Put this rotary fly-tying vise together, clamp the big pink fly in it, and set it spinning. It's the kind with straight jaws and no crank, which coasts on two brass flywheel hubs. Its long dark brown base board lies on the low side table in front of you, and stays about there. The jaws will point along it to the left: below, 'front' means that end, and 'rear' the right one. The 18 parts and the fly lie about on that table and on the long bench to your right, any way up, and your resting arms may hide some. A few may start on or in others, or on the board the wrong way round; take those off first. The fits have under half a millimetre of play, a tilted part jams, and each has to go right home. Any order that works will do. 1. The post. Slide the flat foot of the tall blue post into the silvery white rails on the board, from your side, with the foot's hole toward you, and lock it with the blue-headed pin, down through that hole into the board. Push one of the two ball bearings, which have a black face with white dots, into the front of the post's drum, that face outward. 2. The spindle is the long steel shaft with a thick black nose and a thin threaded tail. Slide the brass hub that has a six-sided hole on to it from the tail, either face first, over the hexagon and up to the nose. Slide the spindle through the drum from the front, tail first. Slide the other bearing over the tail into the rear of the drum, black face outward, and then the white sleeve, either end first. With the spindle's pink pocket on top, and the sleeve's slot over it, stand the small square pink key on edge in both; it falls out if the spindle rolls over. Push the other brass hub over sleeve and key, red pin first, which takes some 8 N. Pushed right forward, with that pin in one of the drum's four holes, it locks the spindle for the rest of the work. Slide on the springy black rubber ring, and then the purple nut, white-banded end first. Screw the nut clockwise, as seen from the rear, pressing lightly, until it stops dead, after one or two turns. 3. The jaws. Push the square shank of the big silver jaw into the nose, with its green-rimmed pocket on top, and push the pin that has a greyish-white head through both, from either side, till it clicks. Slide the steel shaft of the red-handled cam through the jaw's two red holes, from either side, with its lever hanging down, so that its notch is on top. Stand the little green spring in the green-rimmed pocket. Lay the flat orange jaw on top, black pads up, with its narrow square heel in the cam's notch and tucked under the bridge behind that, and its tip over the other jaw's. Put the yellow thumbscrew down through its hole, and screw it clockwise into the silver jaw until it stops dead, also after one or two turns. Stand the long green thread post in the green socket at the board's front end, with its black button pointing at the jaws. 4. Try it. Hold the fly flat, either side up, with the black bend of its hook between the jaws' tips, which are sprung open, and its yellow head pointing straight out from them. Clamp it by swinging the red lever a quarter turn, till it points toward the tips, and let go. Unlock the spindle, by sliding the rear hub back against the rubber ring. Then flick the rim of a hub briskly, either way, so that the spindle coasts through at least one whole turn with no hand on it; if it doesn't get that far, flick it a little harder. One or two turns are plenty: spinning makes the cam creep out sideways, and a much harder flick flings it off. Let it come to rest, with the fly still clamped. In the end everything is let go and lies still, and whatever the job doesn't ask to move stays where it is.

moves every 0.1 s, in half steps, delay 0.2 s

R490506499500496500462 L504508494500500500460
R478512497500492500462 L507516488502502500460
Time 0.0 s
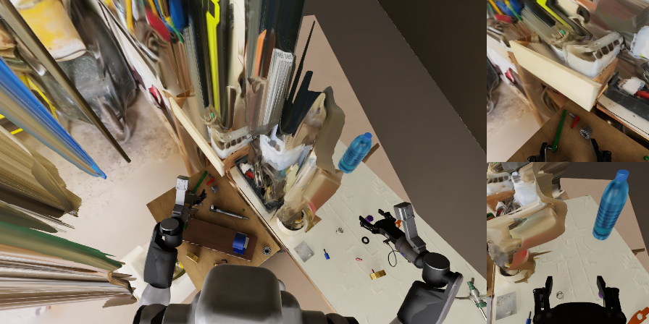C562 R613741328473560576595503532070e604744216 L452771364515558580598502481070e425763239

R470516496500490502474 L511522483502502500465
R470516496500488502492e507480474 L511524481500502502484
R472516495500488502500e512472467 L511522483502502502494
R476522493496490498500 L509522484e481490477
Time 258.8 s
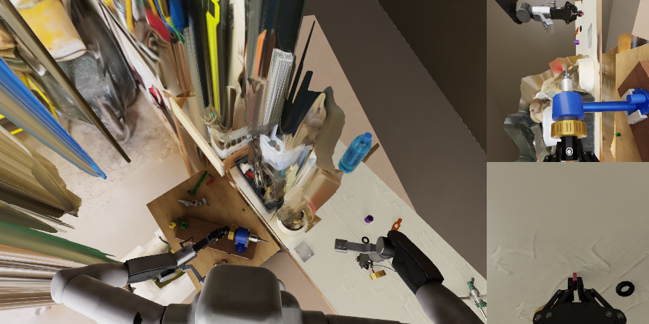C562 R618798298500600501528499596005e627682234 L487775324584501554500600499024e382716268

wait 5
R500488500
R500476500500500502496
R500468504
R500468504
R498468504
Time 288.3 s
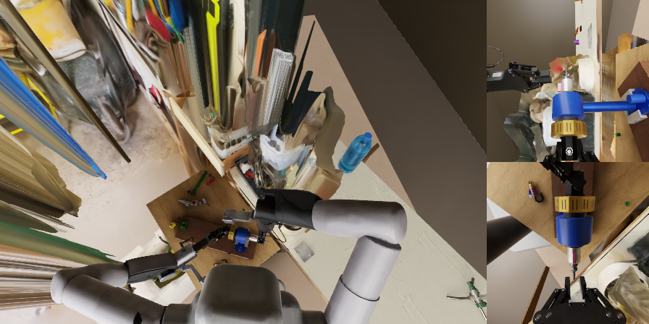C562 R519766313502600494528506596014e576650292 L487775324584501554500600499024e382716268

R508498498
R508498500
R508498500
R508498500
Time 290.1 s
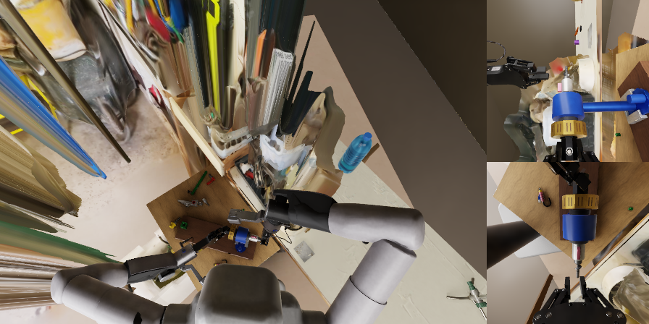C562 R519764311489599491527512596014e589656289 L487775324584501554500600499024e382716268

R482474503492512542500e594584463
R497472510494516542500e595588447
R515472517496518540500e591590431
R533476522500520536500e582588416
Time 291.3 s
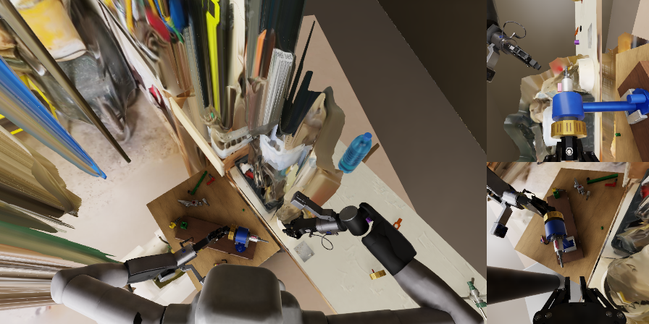C562 R541755318434574510546529584014e628694245 L487775324584501554500600499024e382716268

R555510487500512496500e497500446
R534506490500506498500e496500470
R514502495e499500486
hold
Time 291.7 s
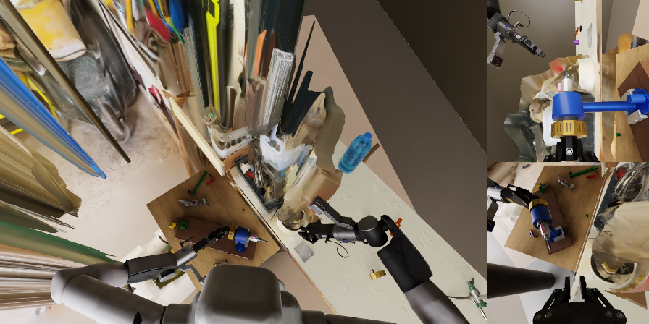C562 R554757316437575518554527579014e628696232 L487775324584501554500600499024e382716268

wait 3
R500502500e500500500
R500506500498502504500e500500498
R502510502498504508500e500498492
R508518502501508512500e499498488
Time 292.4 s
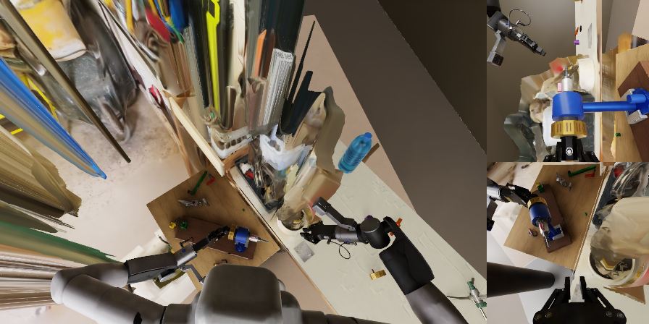C562 R555757316436575518555528579014e628696230 L487775324584501554500600499024e382716268

R512524499499510516500e497496482
R520530497499512518500e497494482
R526534499499514518500e497492480
R536540494499518518500e497490478
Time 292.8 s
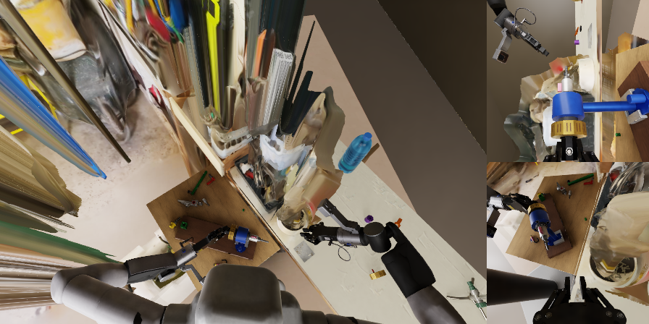C562 R556760316430568522555532577014e628695228 L487775324584501554500600499024e382716268

R546542494501522518500e495488476
R558546489503524518500e495484474
R569548484503528514500e493480474
R583550476503530510500e493476474
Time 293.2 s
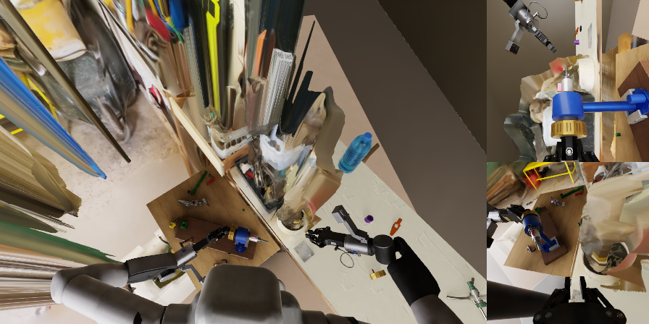C562 R563766316424557533559538571014e627693223 L487775324584501554500600499024e382716268

R593548469506532508500e491474476
R602548459506532504500e491472478
R610546448506532498500e491468480
R615540440508532492500e489466483
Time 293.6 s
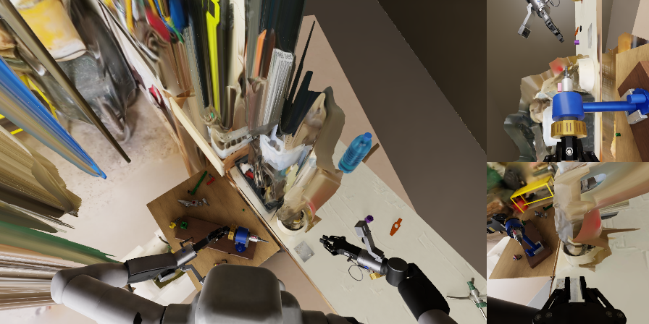C562 R579774313429548552570539560014e625688219 L487775324584501554500600499024e382716268

R619534430505530488500e489464485
R616524424505528484500e489464489
R612514420507524482500e490464493
R606506419505522480500e490466495
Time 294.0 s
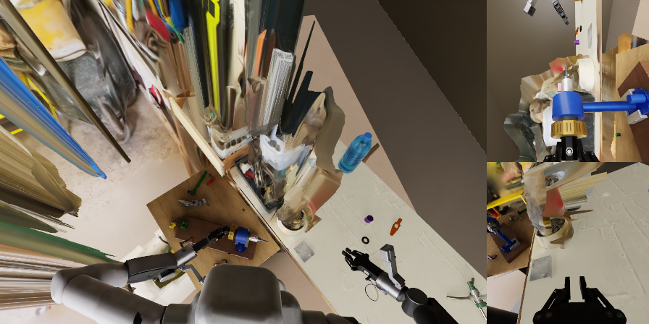C562 R601779302445546569583530546014e623682215 L487775324584501554500600499024e382716268

R598500419503518478500e490466497
R588492423503514478500e490468499
R577488430503512480500e492472502
R563486441501510482500e492476502
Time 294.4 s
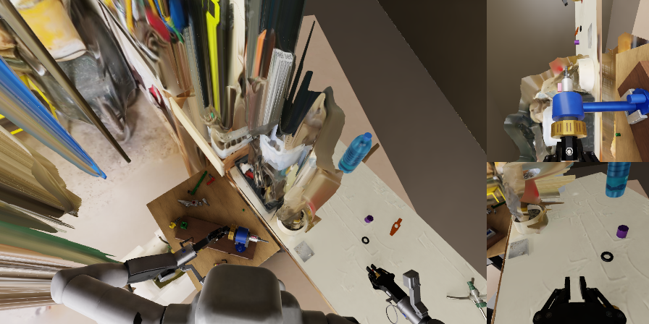C562 R622779287462548579592515536014e621675214 L487775324584501554500600499024e382716268

R548486450499506484500e494480502
R536488464501504488500e496486502
R523494477500502492500e498492502
R509498490e500496500
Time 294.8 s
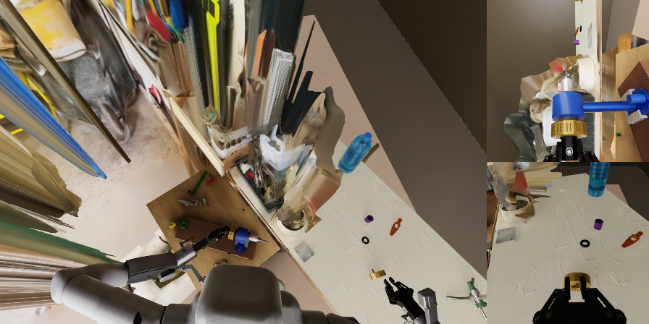C562 R633775277472550582595503531014e620671214 L487775324584501554500600499024e382716268

R504500498
hold
hold
hold
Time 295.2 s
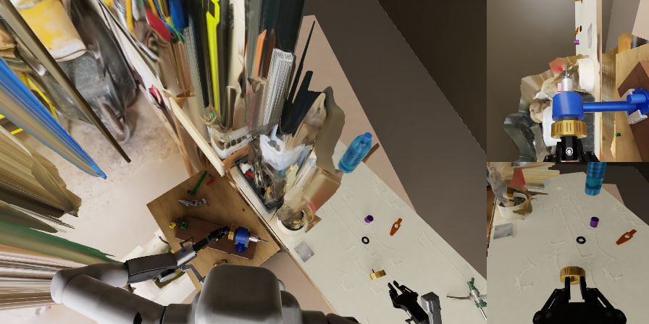C562 R635775275474551582595501530014e620670214 L487775324584501554500600499024e382716268

R502512502500500500540
R502524502500500500540
R500528500500500502540
R498526500500500502525
R498524502500500500513
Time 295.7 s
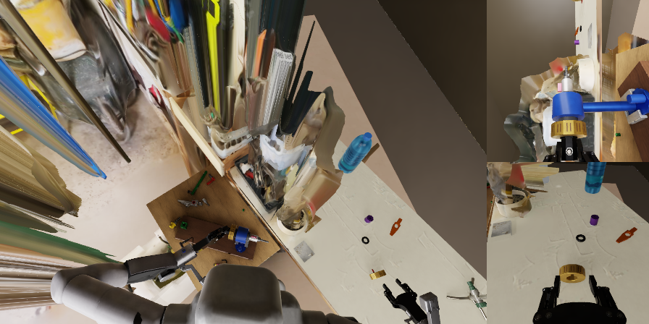C562 R635778275474551582595501530051e621672215 L487775324584501554500600499024e382716268

R500520502e504520494
R500518500e504518492
R502510504
R498508508
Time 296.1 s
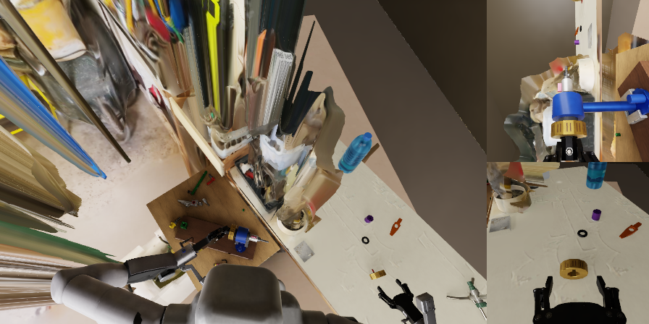C562 R635782274474552582595501530070e622676216 L487775324584501554500600499024e382716268

R498510508
R498512508
R498512506
R498510506
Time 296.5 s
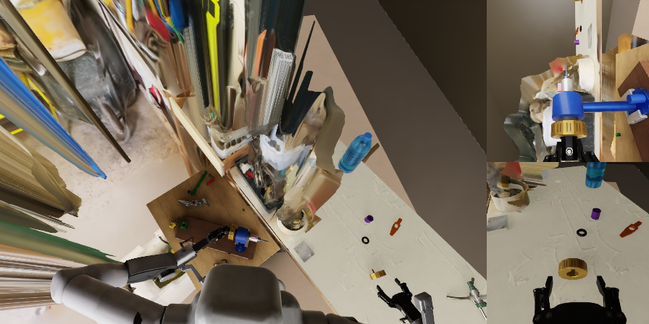C562 R635784275474551582595501530070e623678217 L487775324584501554500600499024e382716268

R498508506
R498508506e500510494
R498508506e500510494
R500506508
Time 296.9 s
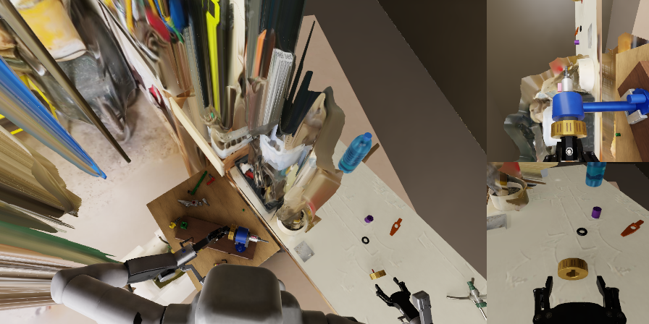C562 R635786276474551582595501530070e624679218 L487775324584501554500600499024e382716268

R500508506
R498508506
R498508506
R498508506
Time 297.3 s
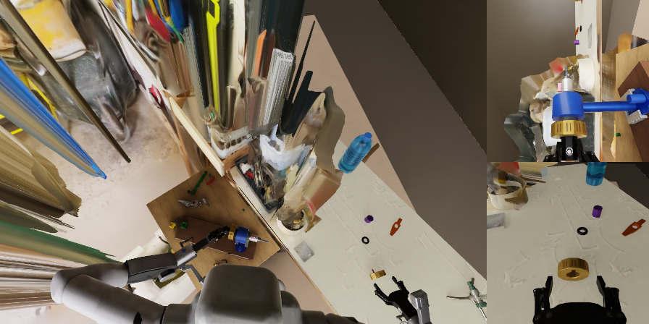C562 R634788277474551582595501530070e624681218 L487775324584501554500600499024e382716268

R498508504
R498508506
R498506504
hold
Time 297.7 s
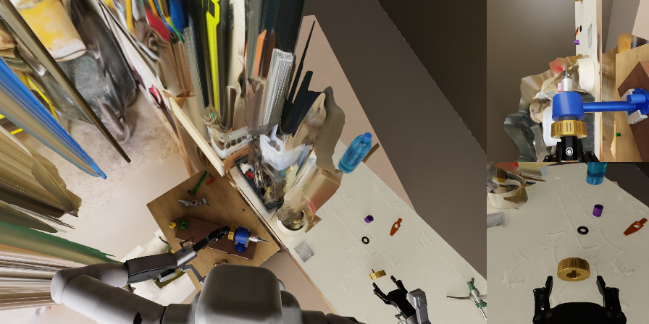C562 R634789278474551582595501530070e625682219 L487775324584501554500600499024e382716268

hold
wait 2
R498502508
R497506512
R495506516502500500500
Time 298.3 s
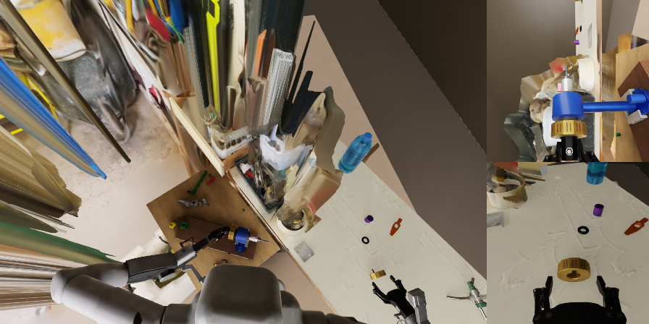C562 R634790278474551582595501530070e625682219 L487775324584501554500600499024e382716268

R493506514
R493504512
R495504510502498500500
R495504512
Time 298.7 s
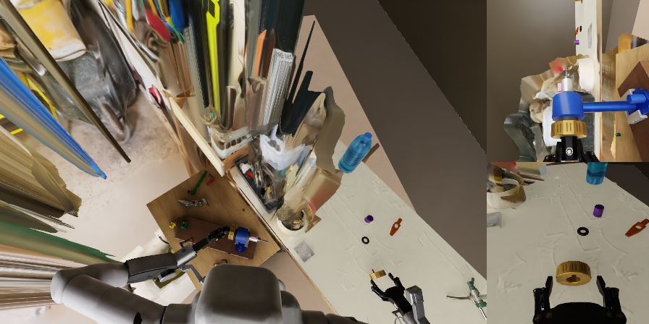C562 R633791281474551582595500530070e625684220 L487775324584501554500600499024e382716268

R497504510
R496504508
R498502508
R496502508
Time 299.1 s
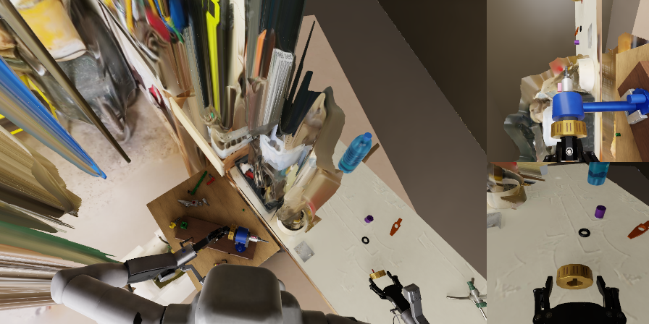C562 R633792282474550582595500530070e626684221 L487775324584501554500600499024e382716268

R496504508
R497504510
R497504510
R497504510
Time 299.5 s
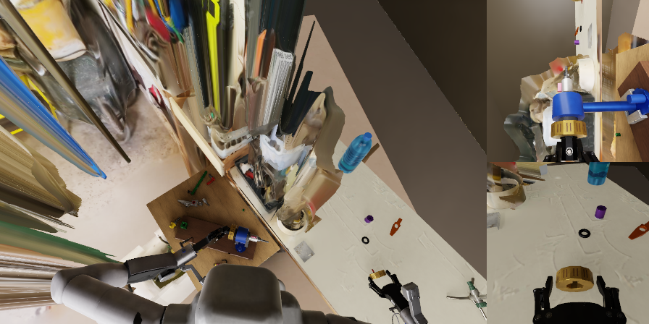C562 R632793284474550582595500530070e626685222 L487775324584501554500600499024e382716268

R496504508
R496504508
R496504508
R498502506502500500490
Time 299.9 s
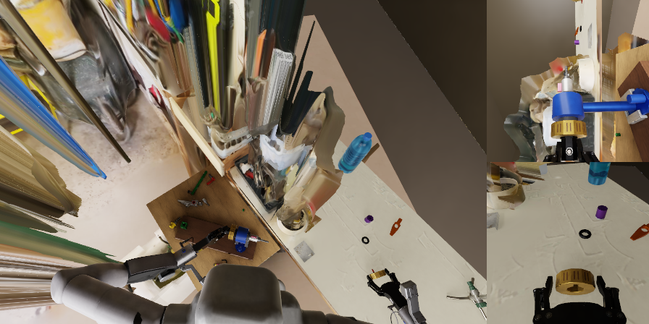C562 R632793285474550582595500530070e626686223 L487775324584501554500600499024e382716268

R500500504502500500490
R500500500500500500493
hold
hold
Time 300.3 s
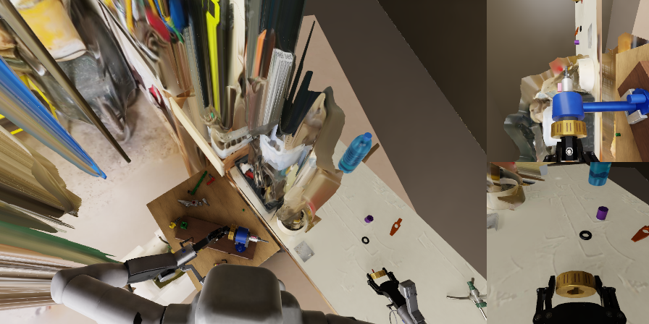C562 R631794286474550583595499531061e626686223 L487775324584501554500600499024e382716268

hold
hold
R500498502500500500460
R500500500500500500460
R500500500500500500460
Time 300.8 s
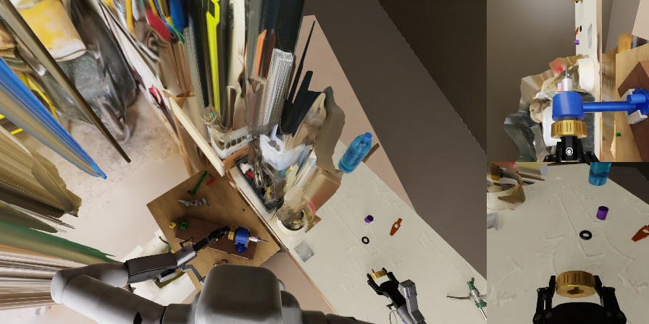C562 R631794286474550583595500531059e626686223 L487775324584501554500600499024e382716268

R500500500500500500460
R500500500500500500460
hold
hold
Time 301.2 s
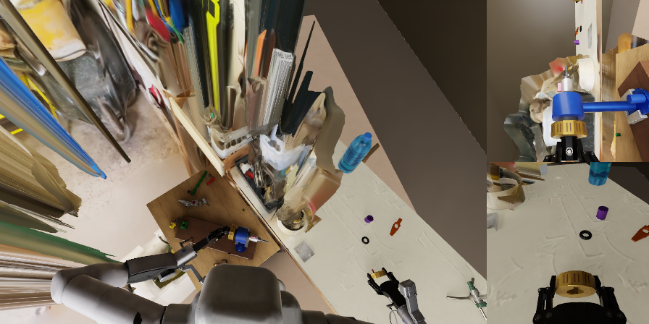C562 R631794286474550583595500531058e626686223 L487775324584501554500600499024e382716268

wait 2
R498488502
R498476502
R498466502502498500490
R498466502
R498466502
R500478502
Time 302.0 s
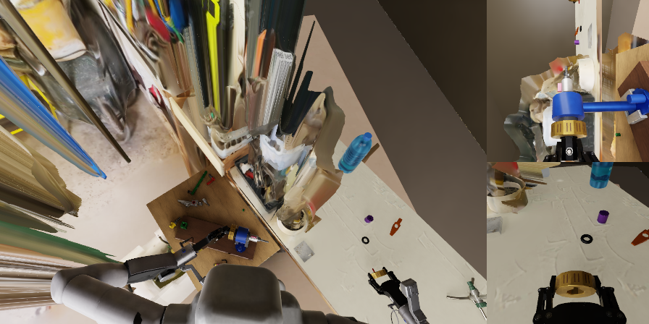C562 R630790286473550582595500532058e625683220 L487775324584501554500600499024e382716268

R490488503500496500490
R476492505500494500490
R472490509502492500490
R472490509502492502490
